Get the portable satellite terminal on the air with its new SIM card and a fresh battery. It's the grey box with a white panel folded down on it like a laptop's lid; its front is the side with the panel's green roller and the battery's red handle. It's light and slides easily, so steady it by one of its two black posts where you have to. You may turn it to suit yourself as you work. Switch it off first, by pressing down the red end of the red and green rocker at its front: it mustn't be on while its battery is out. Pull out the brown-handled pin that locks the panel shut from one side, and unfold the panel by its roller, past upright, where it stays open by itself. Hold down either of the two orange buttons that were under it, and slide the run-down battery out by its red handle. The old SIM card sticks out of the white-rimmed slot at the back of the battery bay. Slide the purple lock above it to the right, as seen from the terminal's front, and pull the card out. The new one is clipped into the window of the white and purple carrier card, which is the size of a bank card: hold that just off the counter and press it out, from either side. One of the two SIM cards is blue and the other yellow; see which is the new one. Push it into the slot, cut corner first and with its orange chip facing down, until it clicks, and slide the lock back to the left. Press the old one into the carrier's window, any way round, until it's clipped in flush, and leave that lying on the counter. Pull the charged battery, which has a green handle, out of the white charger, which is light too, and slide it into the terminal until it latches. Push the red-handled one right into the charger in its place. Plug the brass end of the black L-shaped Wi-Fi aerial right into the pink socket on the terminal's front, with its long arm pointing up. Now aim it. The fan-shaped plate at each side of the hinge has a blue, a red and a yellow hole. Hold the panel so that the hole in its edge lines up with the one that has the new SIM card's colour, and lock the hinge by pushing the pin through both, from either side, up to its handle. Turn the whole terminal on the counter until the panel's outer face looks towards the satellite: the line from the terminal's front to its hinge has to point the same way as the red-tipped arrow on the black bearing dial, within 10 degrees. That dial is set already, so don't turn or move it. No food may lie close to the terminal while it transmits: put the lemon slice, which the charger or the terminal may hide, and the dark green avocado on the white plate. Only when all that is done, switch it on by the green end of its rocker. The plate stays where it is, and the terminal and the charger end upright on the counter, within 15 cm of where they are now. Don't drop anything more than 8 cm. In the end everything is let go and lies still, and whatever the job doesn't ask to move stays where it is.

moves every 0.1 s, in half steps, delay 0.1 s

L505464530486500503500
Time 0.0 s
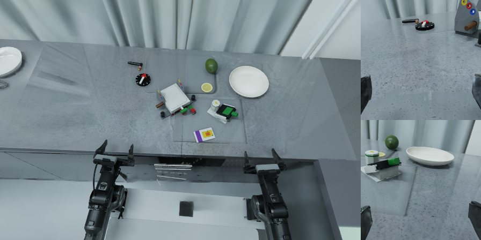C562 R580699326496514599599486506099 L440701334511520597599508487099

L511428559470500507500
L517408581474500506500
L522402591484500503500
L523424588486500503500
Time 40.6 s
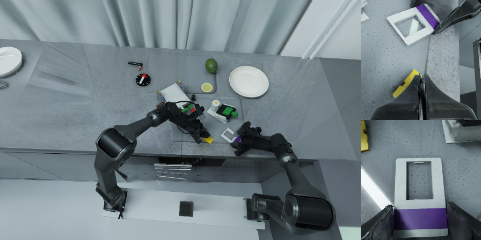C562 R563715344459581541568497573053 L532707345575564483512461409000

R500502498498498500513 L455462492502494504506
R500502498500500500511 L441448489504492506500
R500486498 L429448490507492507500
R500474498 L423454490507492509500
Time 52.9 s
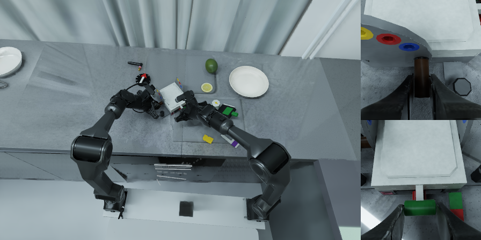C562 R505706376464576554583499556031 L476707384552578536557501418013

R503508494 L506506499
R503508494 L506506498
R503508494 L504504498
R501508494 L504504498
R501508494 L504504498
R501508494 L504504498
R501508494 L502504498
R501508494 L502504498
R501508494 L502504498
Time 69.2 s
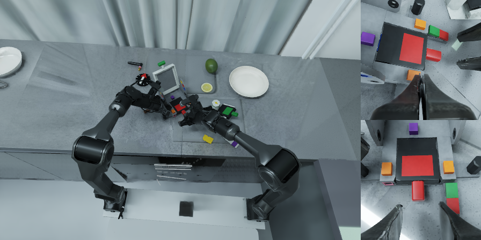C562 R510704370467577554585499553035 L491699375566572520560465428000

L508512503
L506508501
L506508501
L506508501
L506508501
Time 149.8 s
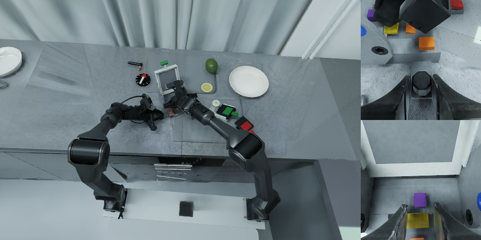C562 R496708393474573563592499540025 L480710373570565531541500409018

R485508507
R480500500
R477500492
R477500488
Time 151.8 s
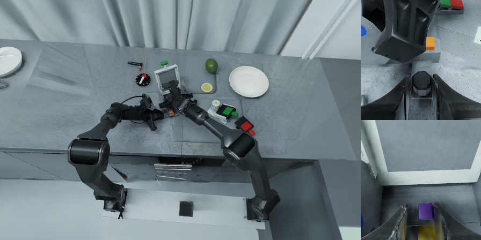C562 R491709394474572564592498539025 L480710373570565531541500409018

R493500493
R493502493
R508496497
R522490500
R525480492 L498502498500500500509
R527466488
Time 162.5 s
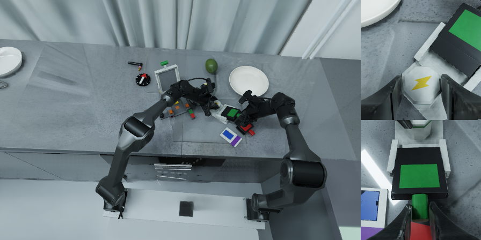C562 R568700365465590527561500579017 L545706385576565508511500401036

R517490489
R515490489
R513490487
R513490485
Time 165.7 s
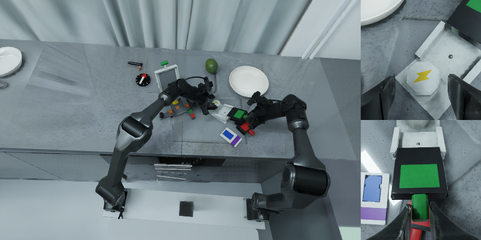C562 R574696361463588530562500579017 L541703386575565509512500401050

R467472443513510517490 L470458482500500500500
R468486451507510511490 L477472484
R453500464507514509490 L466472477498498502500
R436508475507518511490 L453468470
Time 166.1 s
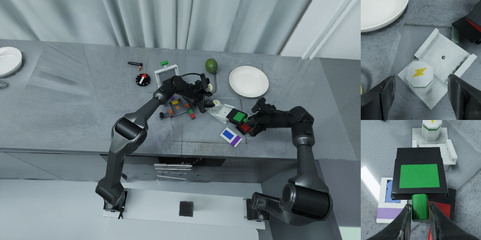C562 R570690354457582537564498577017 L538697384576565510512500401050

R434512481507520511490 L451468468498498502500
R429512488507522511490 L447472470498496502500
R425512494509524511490 L445480470498496502500
R421512497509524511490 L441486471498496502500
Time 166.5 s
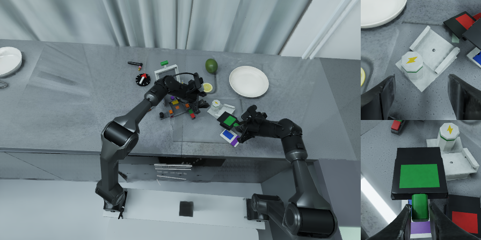C562 R558691348456578545570498571017 L529690379575565512515500401050

R422512501511526509490 L436494473498494502494
R424510504513526509490 L432500474498494500494
R422506509515526509490 L428506474498492500500
R443502515515520507490 L447508484
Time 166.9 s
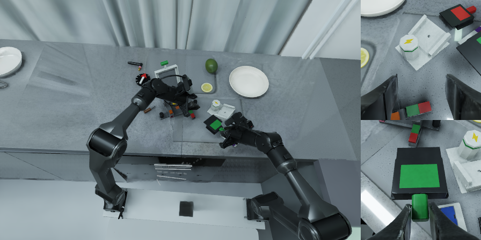C562 R543693343458575551577501564017 L518686374574566515519500402045

R440498521517520507490 L447514488498494500500
R430500524521518506490 L441520489496492500500
R412502523523518508490 L430526484496492500500
R424498524523512508490 L445524491496494500500
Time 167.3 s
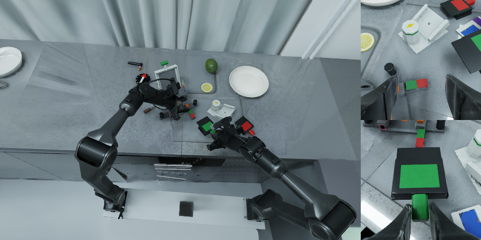C562 R536695342463574556584501554017 L509686371574565518523501403045

R422496527521506508490 L443526491496494500494
R416498529521502506490 L435530487494492501494
R406500530521502506490 L424534482492492501500
R428494526518498504490 L449530486492496501500
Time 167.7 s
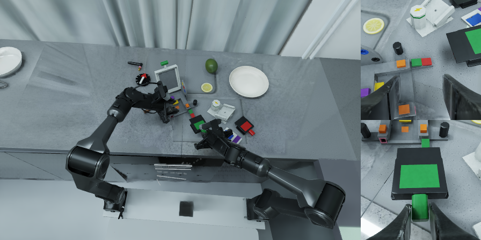C562 R525698344468569565590501543017 L495687369572565525530503405040

R436512529518496502490 L451534488492496499500
R439530535518496500490 L445542487490496499500
R429542538518498500490 L435548485490494499500
R442524527516492499490 L441558493488494499494
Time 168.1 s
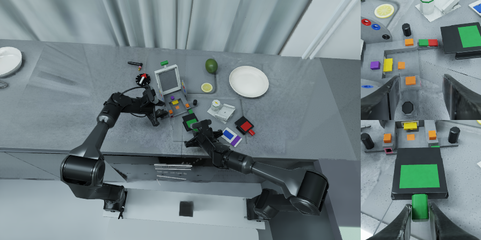C562 R518701348470566569593503537017 L486688368570565529535505406040

R461502517514490499490 L456564500488496497494
R477488512514488497490 L472562502488498497500
R485484511514490495490 L484560505490500497500
R487484511513490493490 L493560509488500497500
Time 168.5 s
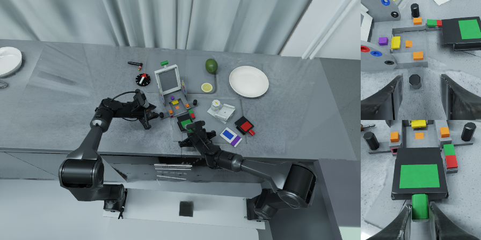C562 R512706350469564570593505537017 L476694367568565534540506408034

R487484509513490493490 L497560512488500495500
R489486509511490493490 L499556510486500495500
R493490507510492495490 L501552508486502495500
R496494504508494495490 L502550504488502495500
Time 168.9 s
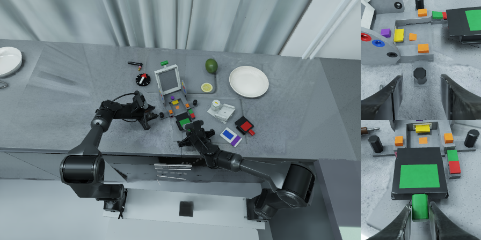C562 R511705350468563571592502540017 L475698369568565535541506409034

R498496502506496498490 L502550502488502495500
L502548502486502497500
L502546502486502497500
R504504500 L504540500486502495500
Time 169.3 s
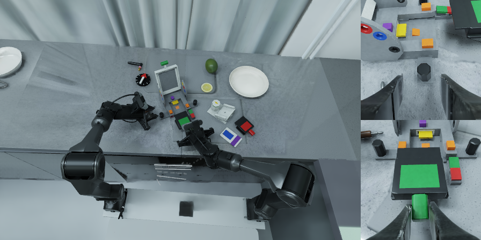C562 R510704351467561572591500542017 L474701370567565536542506409034

R504504500 L506534496488504495500
R504504500 L507532493486504495500
L507532493486504495500
L507532493486504495500
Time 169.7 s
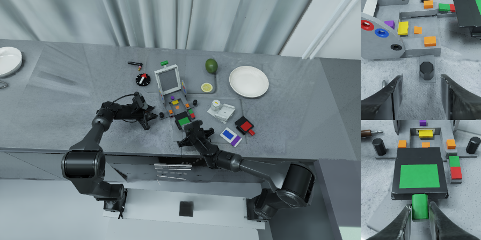C562 R510704351467561572591500542017 L474702371567565536542506410034

L507532493486504495500
L507524491488504495500
L507512491492504497500
L505504492496504498500
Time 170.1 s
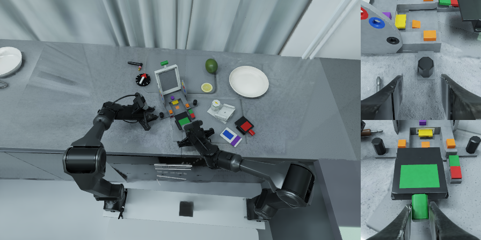C562 R510705351467561572591500542017 L474706371568566533542502409034

L503500494
L504500496
hold
hold
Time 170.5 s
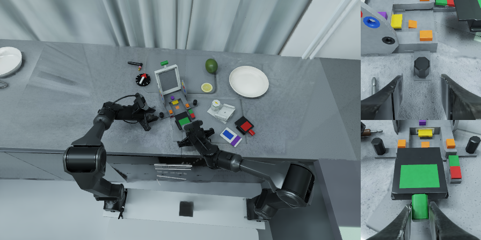C562 R510705351467561572591500542017 L474706370569566531541500409034

hold
R500508504 L512508505
R501516508 L525516510
R501522512 L533524515
R501526514 L534530521
R501528516498500500490 L526522520
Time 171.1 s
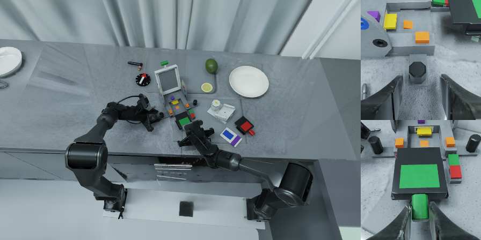C562 R510707352466561572591500542017 L478709371569566529541498409034

R501528516 L517514515
R503520514 L509504509
R503510514 L505500508
R505504514 L502500506504500500466
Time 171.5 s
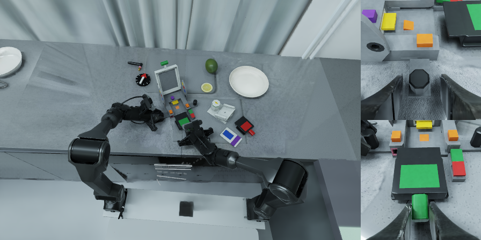C562 R510711354465562571590501543017 L481712372569566530541498409034

R505502516 L502500504504500500466
R505500512 L502500504504500502480
R503498510 L500500502502500502483
R501494512 L500500502502500500483
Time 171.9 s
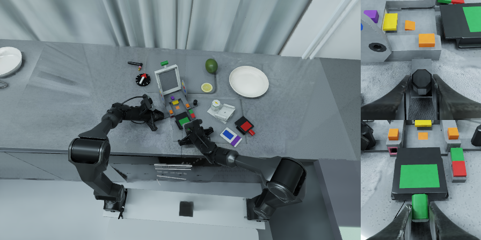C562 R511712355465562570590501543017 L481712373569566530541499409018

R499494516 L500498502502500500483
R498492520
R496490522
R496490522
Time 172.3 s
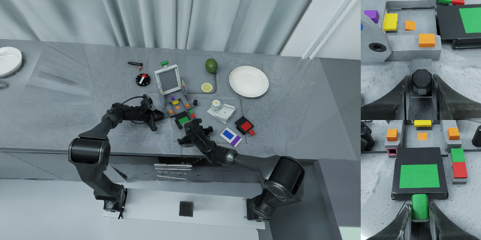C562 R510713356465563570590502543017 L481712373569565531541499409018

R496490524
R498490520
R499490516 L503500494
R501490512 L505500492
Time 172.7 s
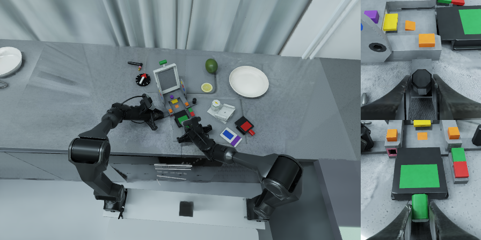C562 R509713358465563570590501543017 L480712374568565533544500410018

R501490512 L505500492
R501490512 L503500492
R501490512 L503500494
R501490512 L505500494
R503490510 L505500492
R503490510 L505500492
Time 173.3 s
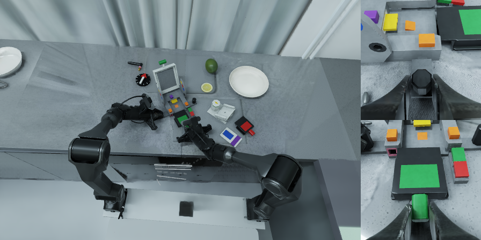C562 R509713358465563570590501544017 L480712374568565533544500410018

R503490508 L505500494
R506490505 L504502496500502500490
R508488503502502502490 L500504498
R512488499504500500490
R514488497
R514488497
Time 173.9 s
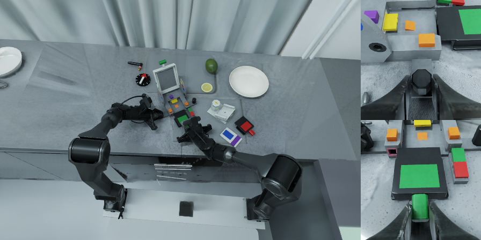C562 R509713359465563570590501544017 L480712374568565533544500410018

R512488499
R510488501
R510488501
R510488501
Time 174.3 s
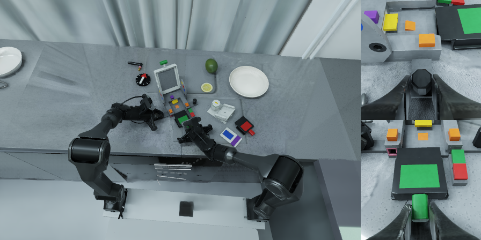C562 R510713358465563570589500545017 L480712374569565532542500409018

R508488501
R508490501
R506494501
R504498502 L498502502
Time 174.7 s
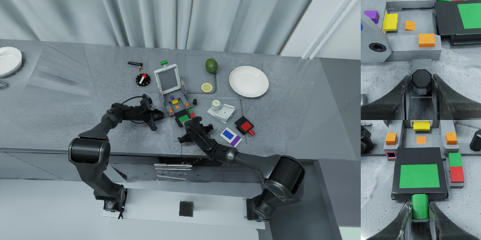C562 R511711358465562571590500544017 L480712374569565532542500409018

L496502504
R500504498 L496502504
R500504498 L498502504
L498502504
L498502504
